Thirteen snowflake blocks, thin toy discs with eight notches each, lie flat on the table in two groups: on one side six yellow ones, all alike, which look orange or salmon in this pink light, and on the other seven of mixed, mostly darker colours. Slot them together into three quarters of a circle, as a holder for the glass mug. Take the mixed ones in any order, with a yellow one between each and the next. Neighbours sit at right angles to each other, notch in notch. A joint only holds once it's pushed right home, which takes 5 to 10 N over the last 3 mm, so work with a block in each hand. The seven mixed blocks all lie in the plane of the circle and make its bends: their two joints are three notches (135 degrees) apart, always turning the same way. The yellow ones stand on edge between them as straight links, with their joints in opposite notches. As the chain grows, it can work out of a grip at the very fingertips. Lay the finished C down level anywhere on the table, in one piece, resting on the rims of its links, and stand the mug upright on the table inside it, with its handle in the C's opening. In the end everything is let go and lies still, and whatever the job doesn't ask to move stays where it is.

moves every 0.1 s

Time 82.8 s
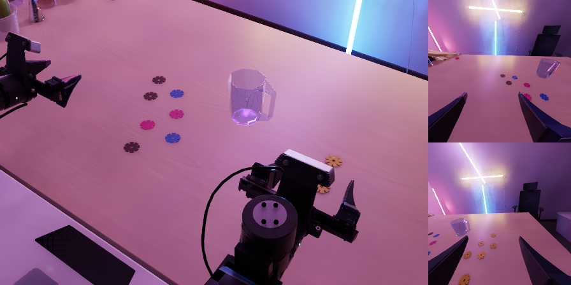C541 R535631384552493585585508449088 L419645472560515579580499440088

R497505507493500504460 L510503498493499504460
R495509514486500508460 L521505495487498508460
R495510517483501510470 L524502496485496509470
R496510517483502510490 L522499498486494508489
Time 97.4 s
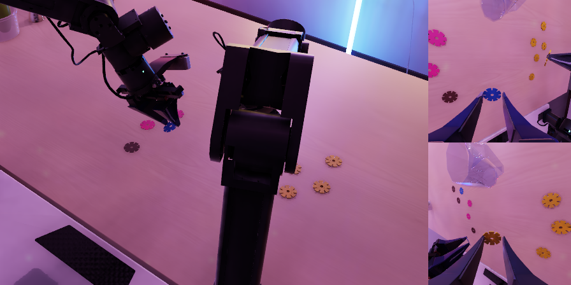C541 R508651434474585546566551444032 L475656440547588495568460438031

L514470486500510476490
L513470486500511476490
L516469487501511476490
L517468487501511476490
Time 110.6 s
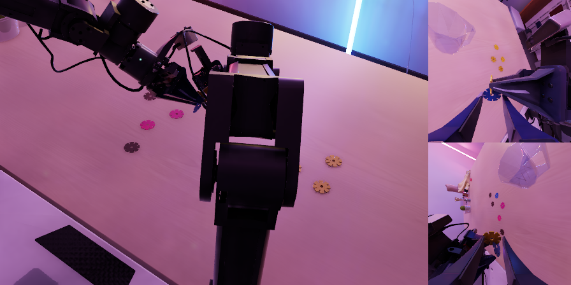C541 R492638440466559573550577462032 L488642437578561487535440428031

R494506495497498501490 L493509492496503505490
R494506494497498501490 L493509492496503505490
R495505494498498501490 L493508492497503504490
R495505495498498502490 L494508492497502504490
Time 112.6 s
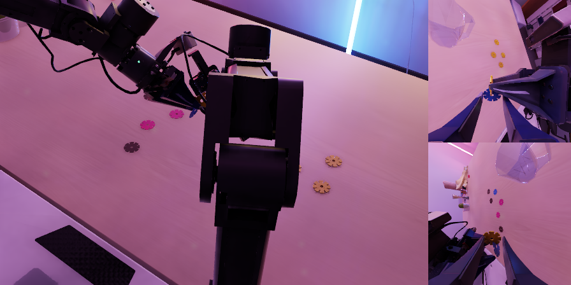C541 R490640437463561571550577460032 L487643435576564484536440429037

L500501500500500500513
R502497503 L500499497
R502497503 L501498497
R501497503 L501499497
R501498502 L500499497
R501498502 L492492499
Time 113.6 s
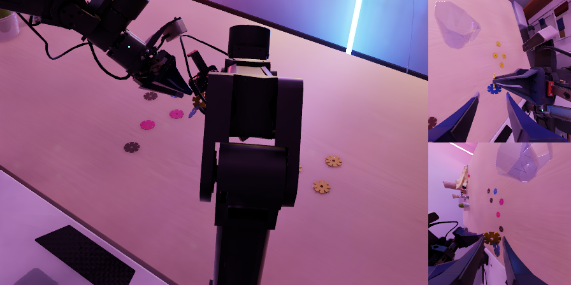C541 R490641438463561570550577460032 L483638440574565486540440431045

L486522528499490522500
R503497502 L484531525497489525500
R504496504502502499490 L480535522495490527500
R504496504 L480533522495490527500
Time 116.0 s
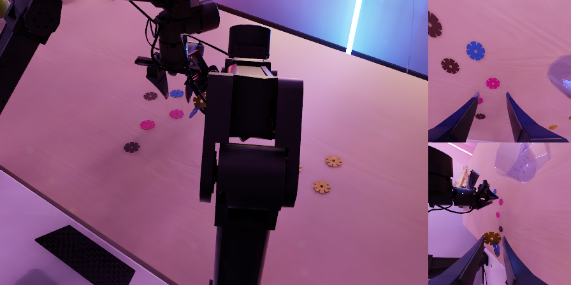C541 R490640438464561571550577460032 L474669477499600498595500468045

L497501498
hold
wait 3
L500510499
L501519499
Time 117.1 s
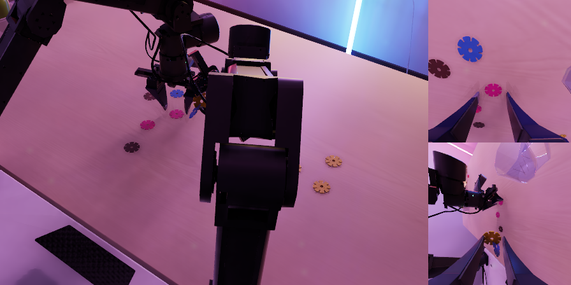C541 R490640438464561571550577460032 L473677476498600498595501467045

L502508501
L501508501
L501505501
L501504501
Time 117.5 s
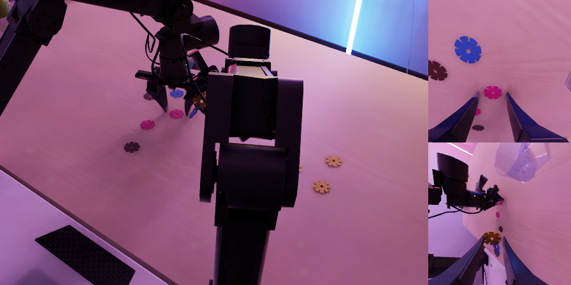C541 R490640438464561571550577460032 L473678476498600498595501468045

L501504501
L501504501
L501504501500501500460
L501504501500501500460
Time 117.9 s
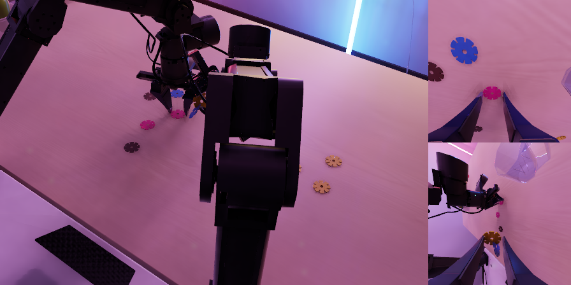C541 R490640438464561571550577460032 L474678476500600498594500467032

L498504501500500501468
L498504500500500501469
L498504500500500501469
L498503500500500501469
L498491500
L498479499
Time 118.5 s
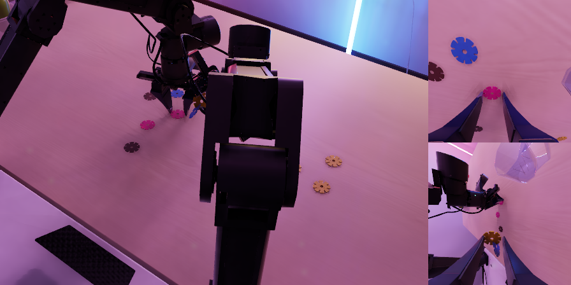C541 R490640438464561571550577460032 L474677475498600498594501467031

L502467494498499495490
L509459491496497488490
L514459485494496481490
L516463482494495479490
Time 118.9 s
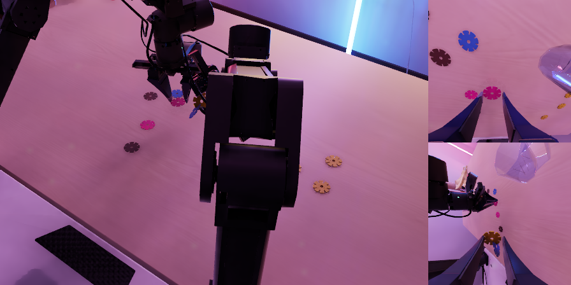C541 R490640438464561571550577460032 L476666472511599493595488471031

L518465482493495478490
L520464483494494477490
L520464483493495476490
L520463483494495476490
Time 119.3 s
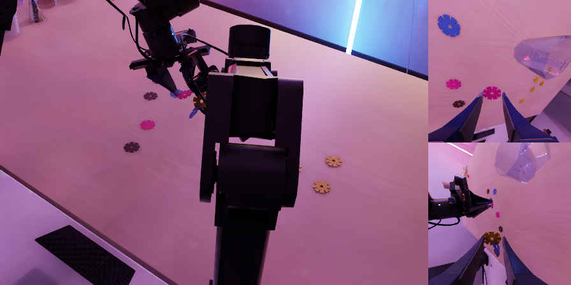C541 R490640438464561571550577460032 L480656465535593487591463480031

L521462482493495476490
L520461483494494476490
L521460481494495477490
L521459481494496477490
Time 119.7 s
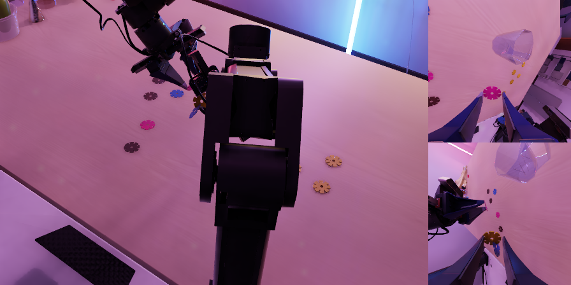C541 R490640438464561571550577460032 L486646459558580485580441490031

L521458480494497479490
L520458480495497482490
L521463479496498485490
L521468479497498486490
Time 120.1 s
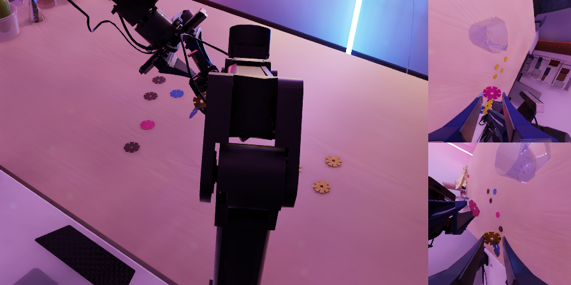C541 R490640438464561571550577460032 L492636452571568483569428498031

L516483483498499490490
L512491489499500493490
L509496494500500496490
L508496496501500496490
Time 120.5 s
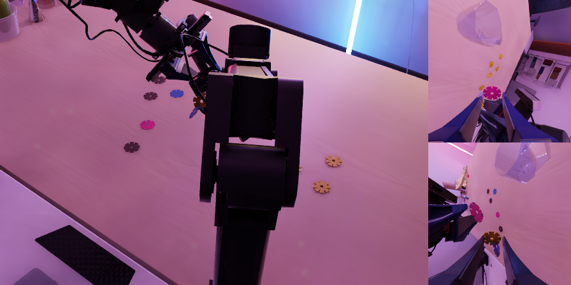C541 R490640438464561571550577460032 L495636448574565483566425500031

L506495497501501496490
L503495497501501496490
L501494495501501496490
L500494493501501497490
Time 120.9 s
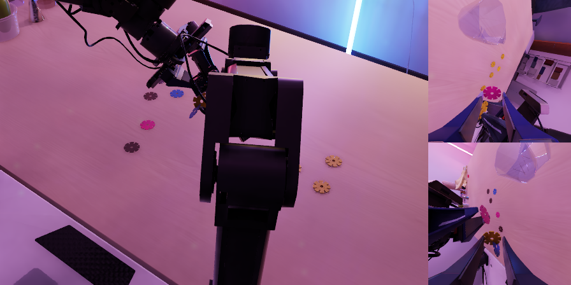C541 R490640438464561571550577460032 L495639446574565483566425500031

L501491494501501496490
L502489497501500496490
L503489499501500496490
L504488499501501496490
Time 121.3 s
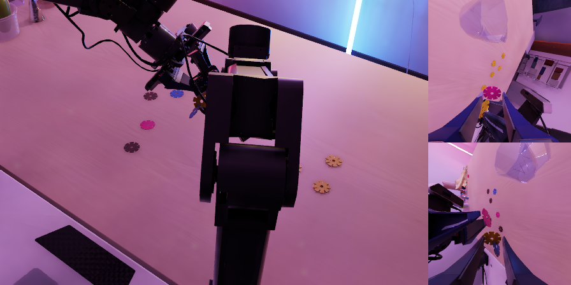C541 R490640438464561571550577460032 L494639446574565483566425500031

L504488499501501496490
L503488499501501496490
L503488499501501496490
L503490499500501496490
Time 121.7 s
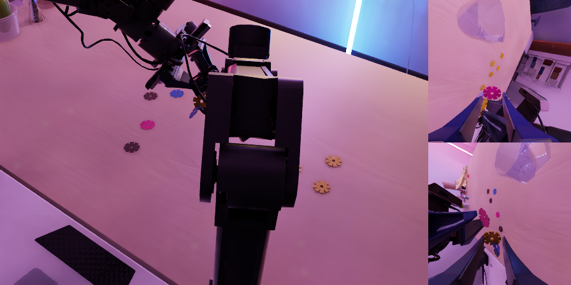C541 R490640438464561571550577460032 L495638446575564484565424499031

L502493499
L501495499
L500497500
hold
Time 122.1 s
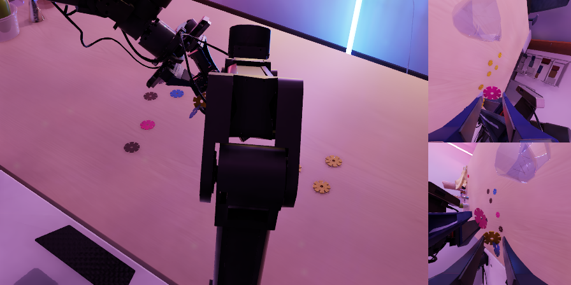C541 R490640438464561571550577460032 L495636445576563483564423499031

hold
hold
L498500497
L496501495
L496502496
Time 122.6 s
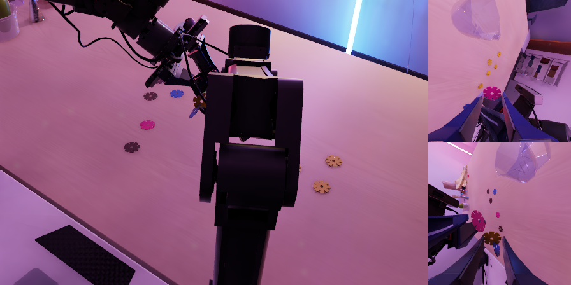C541 R490640438464561571550577460032 L495635444577562483563422499031

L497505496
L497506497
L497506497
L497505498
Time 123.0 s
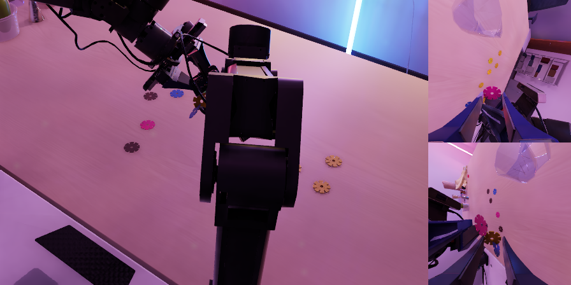C541 R490640438464561571550577460032 L494636443576562482563422499031

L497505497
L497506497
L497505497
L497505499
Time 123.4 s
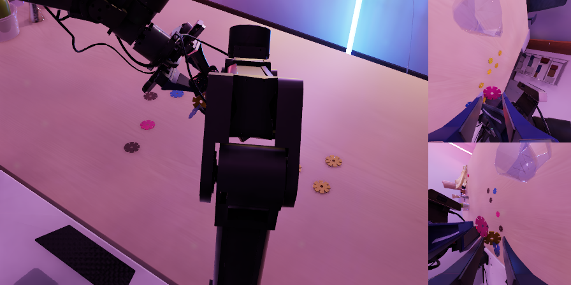C541 R490640437463561570550577460032 L493637442577561483562422499031

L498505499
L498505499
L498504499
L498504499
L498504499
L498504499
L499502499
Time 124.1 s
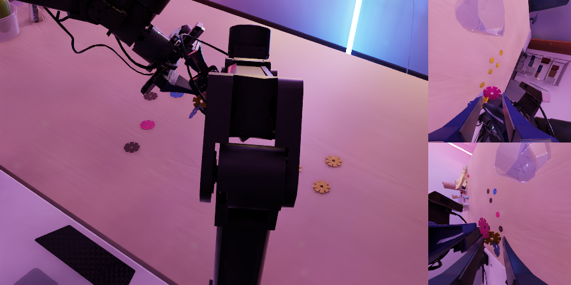C541 R490640438464561571550577460032 L493638442576562483563422499031

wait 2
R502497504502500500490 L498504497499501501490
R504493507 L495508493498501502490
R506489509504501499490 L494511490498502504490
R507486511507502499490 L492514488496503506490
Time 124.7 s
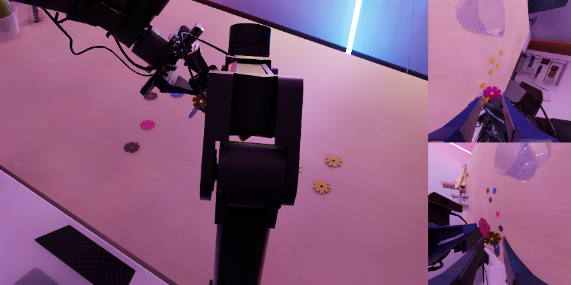C541 R490640438463561570550576459032 L493638442577562484563422499031

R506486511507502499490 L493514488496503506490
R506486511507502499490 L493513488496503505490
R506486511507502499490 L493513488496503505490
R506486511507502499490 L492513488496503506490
